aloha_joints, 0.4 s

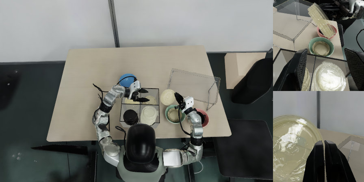R joints -20 -45 -27 -23 52 42 26, 348 -186 245, 85 52 4, 52 -85 0, 3. L joints -84 44 -25 12 -55 60 -55, 317 -22 272, 8 -94 -32, -98 -13 15, 52. Camera -122 11 1078, 50 3 -86, 5 -100 -1
[-1.473, 0.760, -0.438, 0.213, -0.954, 1.055, -0.955, 0.63, -0.355, -0.787, -0.465, -0.397, 0.911, 0.731, 0.447, 0.04]

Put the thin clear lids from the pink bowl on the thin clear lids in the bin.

[-1.403, 0.700, -0.287, 0.252, -1.128, 1.184, -0.794, 0.64, -0.405, -0.698, -0.377, -0.439, 0.842, 0.607, 0.427, 0.00]
